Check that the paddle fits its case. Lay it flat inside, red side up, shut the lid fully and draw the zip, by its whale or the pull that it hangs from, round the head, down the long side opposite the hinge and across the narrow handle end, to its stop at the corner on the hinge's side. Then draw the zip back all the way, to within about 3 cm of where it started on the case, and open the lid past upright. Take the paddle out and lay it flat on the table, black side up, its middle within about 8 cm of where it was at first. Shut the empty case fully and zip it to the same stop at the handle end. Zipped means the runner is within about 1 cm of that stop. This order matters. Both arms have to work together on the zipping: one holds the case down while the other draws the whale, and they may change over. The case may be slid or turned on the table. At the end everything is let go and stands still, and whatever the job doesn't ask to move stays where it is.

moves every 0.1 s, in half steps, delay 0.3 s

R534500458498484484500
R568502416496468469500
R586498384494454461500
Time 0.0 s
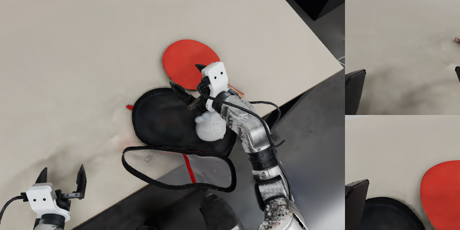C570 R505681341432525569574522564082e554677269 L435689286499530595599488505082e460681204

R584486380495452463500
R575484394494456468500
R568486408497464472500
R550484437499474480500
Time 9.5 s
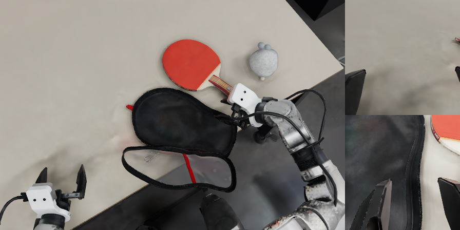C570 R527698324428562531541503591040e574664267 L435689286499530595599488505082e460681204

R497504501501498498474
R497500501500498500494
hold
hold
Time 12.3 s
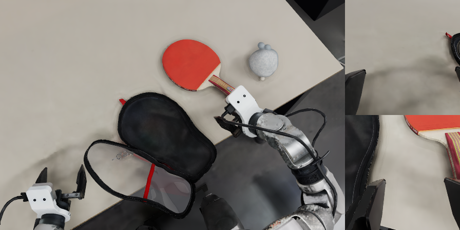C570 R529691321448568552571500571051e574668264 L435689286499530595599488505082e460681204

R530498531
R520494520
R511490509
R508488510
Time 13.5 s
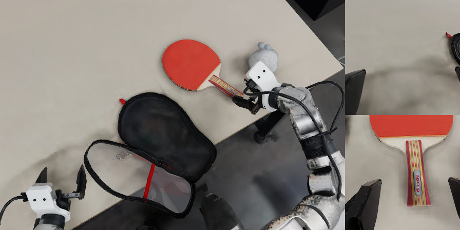C570 R540692336442565549565502576059e575660270 L435689286499530595599488505082e460681204

hold
R491526511
R479554522
R471570527
R470572524
R472560522
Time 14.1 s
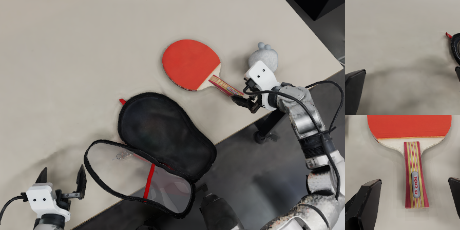C570 R539693337441564549566502575059e574660271 L435689286499530595599488505082e460681204

R470550524
R481536511
R492522502
R495510497498498499460
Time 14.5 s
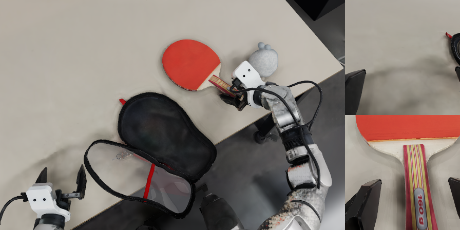C570 R533703343441564550566502575059e566664276 L435689286499530595599488505082e460681204

R491506496497498501460
R491504496497498501460
R489504495499498502468
R491504496499498502468
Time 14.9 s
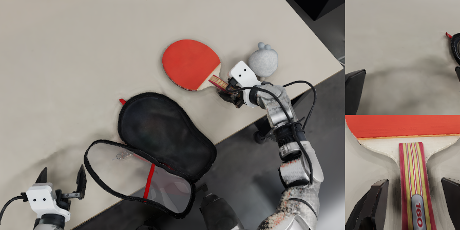C570 R533706344443565550567502575039e563665277 L435689286499530595599488505082e460681204

R491504496500498500468
R493474496
R493446496
R481428471 L526496471499510502484
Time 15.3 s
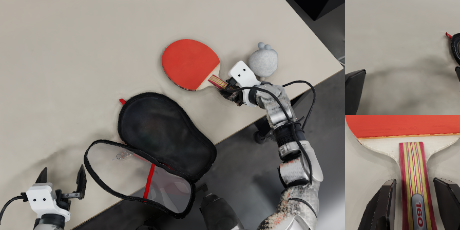C570 R532706344442565550566501575032e563664277 L435689286499530595599488505082e460681204

R468422453 L552494441500520504484
R445444419502498504490 L571486422500526507474
R430460402504496505490 L576478425503528509482
R423474391504496505490 L575472427503528509474
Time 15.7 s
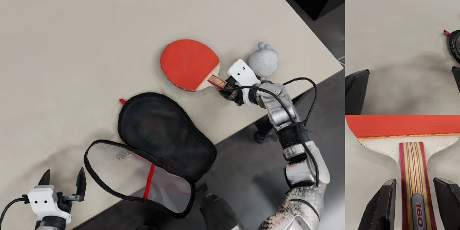C570 R531700340444567548566502575032e566664276 L437690283502532595599489502072e461680201

R424478389505496503490 L575476424505530508482
R431482389506498502490 L574478422505528508474
R433488386 L574478422505528508482
R452498412 L566480431502526508474
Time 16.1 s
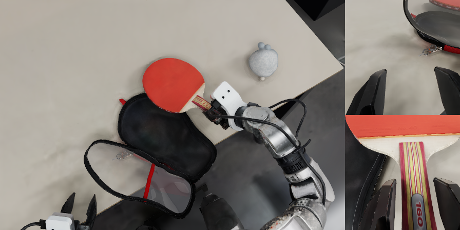C570 R519696322441567546565504576032e568670268 L450689268515534593599492486039e465678186

R466510438 L558482440502524508482
R483516463e507504481 L541486455503518507495
R484512473e512498489 L529490466503512507500
R485502483 L515496481502506504500
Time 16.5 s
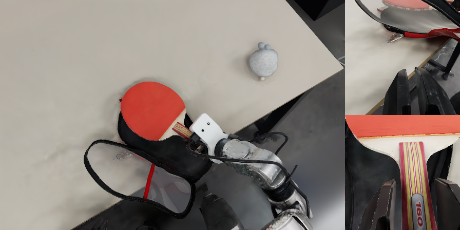C570 R507695305440565546564504577032e561678260 L463687255529534589596496471003e472673174

R486500489 L506500490
R495500497 L500502496
R495500497 L499504494
R495500497 L499504494
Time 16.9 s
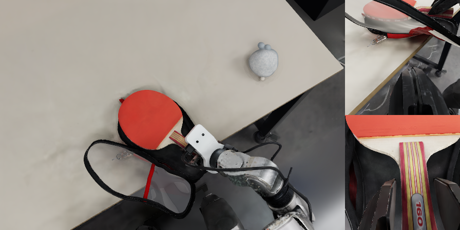C570 R506697301442566548564501577032e562679258 L468684250535533588593499464000e475670170

R497500498 L499506494
L499504497
hold
hold
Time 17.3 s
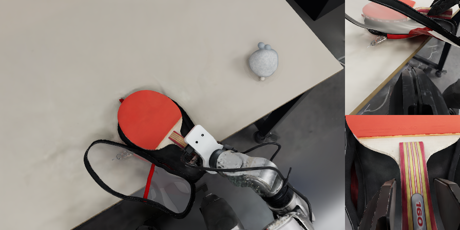C570 R505697301442566548564501577032e562679258 L468684250535533588593499464000e475670170

R506514499500498500490
R509528501
R511532505
R506528509
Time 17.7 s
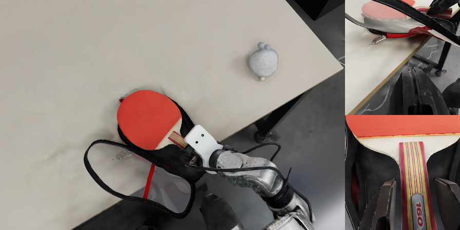C570 R505697300441565547564502577032e563679258 L468685250535533588593499464000e476670170

R503522507
R502520504
R502510504
R502504504
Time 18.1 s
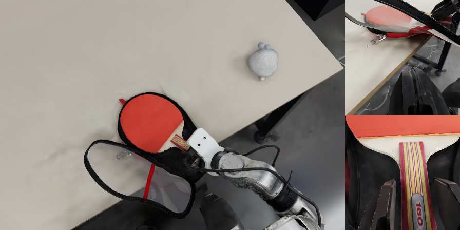C570 R507703300441566546564503577032e566678255 L468685250534533588593499464000e476670170

R502500504501498498521
R502500504501498498521
R504500505501500498518
R506504502
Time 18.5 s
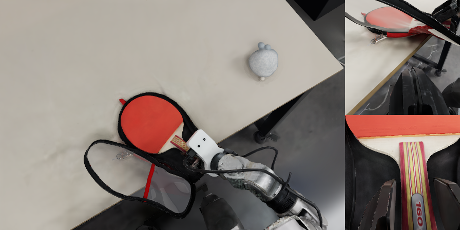C570 R507705300440565547563503577033e567677254 L468685250534533588593499464000e476670170

R506502502
R506502502
R504502500
R504470498
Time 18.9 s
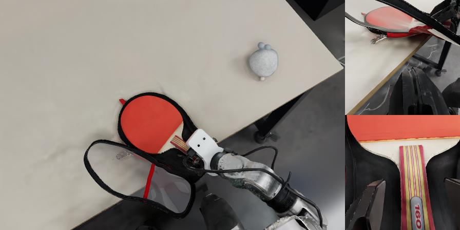C570 R506704300440565547563503578051e567677255 L468685250534533588593499464000e476670170

R508440495
R510418506501496503500
R516418522501494503500e501474558
R525450564501490503491e534444562
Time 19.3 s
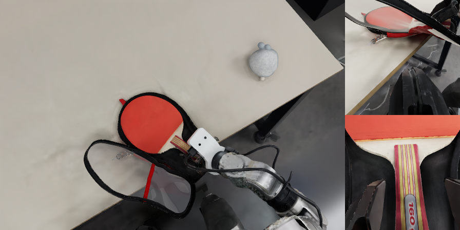C570 R508702301441565547564501577051e567677256 L468685250534533588593499464000e476670170

R528480594500486504491
R530500619500488507488
R527502629503488509493
R527502617503490509489
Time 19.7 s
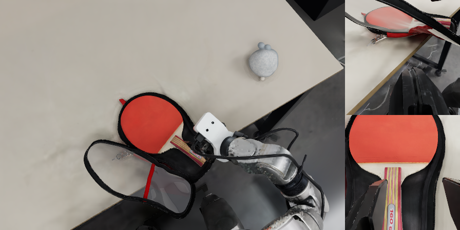C570 R511690308438565545559501580046e568672265 L468685250534533588593499464000e476670170

R530504605503492507492
R526504578502494504500
R522502559503496502500
R513500532
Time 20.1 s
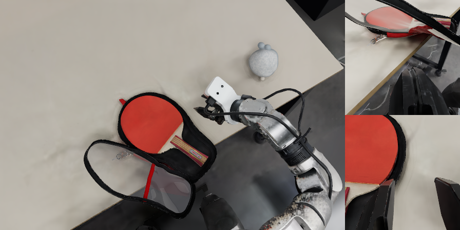C570 R515691328432561540553503585032e570663273 L468685250534533588593499464000e476670170

R507494519
R501490510
R499488509
R499486509
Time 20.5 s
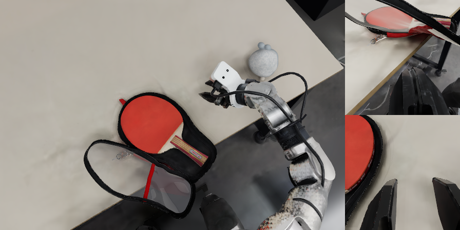C570 R518693336430561538551503586030e567661277 L467685250534533588593499464000e476670170

R499486509
R500488507
R501492506
R501494503
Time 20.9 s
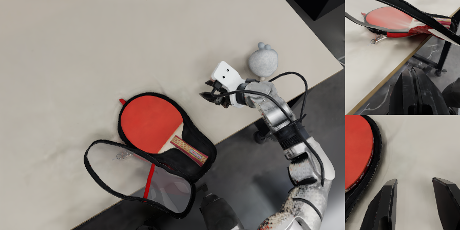C570 R518693336430560538550503586030e567661278 L467685250534533588593499464000e476670170

R501496503
hold
hold
hold
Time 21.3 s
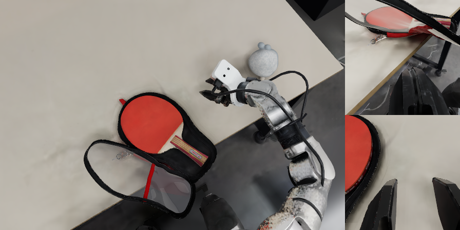C570 R518692337430560539551503586030e567661278 L467685250534533588593499464000e476670170

hold
L507514533
L514528566
L522542588
L526550588494500498500
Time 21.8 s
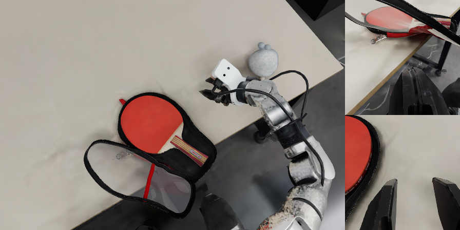C570 R518691337430559540551502586030e567660278 L468685250534533588593499464000e475671171

L532516580494500498500
L538478574
L545446567
L550432566
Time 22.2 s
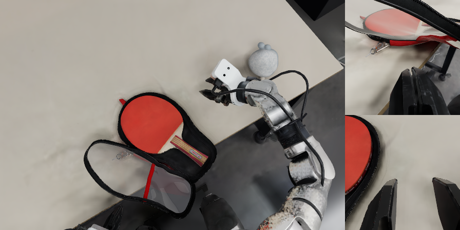C570 R518691337430559540551502586030e567660278 L470690265534533588593500464000e470678182

L559440571495504497500
L563454576495504497500
L567482581494504498500
L566500583493502500500
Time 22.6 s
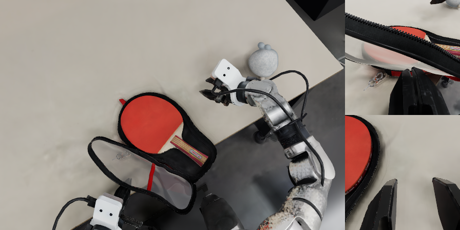C570 R518691337430559540551502586030e567660278 L475682277533533589594500465000e465682196

L571528574494502501500
L576540563
L560562532496504502526
L544572505494508501526
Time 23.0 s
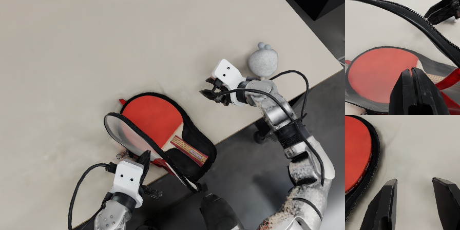C570 R518691337430559540551502586030e567660278 L487676293535534587593497464000e467683217

R461504465498480489500 L532580487493510500540
R423506431497458479500 L532574487494512498525
R392510405497444472500 L523560494498510499515e496502481
R391514399495442471500 L516550498502508501500
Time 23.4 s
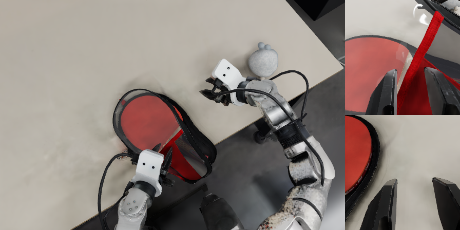C570 R517691337430560539550502587030e566660278 L495689297535540585593495464030e472684218

R393518396493442470500 L511538498504506500500
R396522392492440469500 L509532494506504499500
R398522396494444468500 L507524493
R405526401494448468500 L505522492496504502500
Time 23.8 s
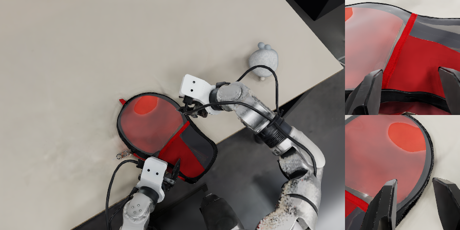C570 R499691323430570516521498598030e560658283 L497701295538542582592494461050e472685213

R414534419495464475500 L504520493491502503500
R423542431496478481500 L507518493491502503500
R435540449499490490500 L505520492491502503500
R446534463502498494500 L505520492492504502500
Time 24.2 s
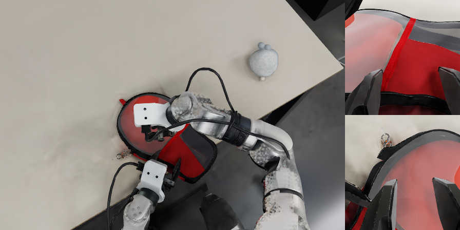C570 R479692305440580491486500599030e544656288 L497701296539536585592494460050e472685211

R459524479 L505518492492504502500
R466514483 L507518493492504502500
R481506493 L507516493492502502500
R489502495 L507516493492502502500
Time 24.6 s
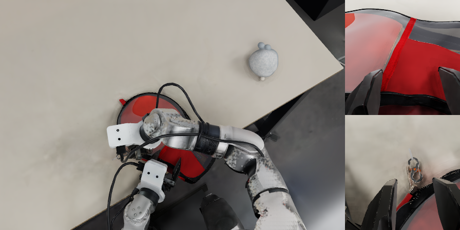C570 R469698296446583485479504598030e533657287 L497701296539536585592495460050e472685212

R493498496 L504518493492502502500
R493498496 L504518493492502502500
R492498495 L504518493492502502500
R492498495 L504518493492502502500
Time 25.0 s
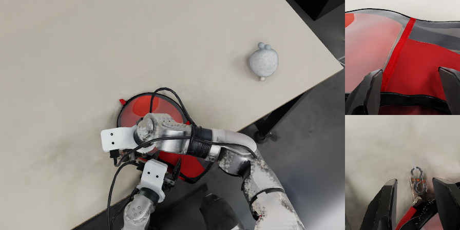C570 R466700295447583486481504598030e530658286 L497701296539537585592495460051e472685212

R493498496 L504518493492502502500
L504518493493502503500
L504518493492502502500
L504518493492502502500
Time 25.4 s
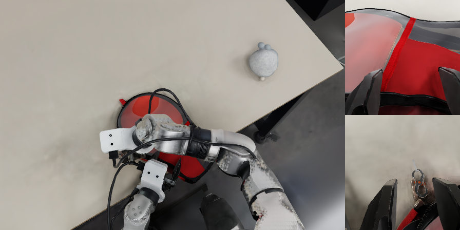C570 R466700294447583486480503598030e529658286 L497701296539537584592495460051e472685212

L505518492492502502500
L504518493492502502500
L504518493492502502500
R501512503500504500500 L504522491492502502500
R501526506500510500500 L503528488492502502500
R501536506499512502500 L502526489493502500500
R503536507499512502500 L506524490493502500500
R501530506500508500500 L506524490492502502500
R501526503 L505524489490502501500
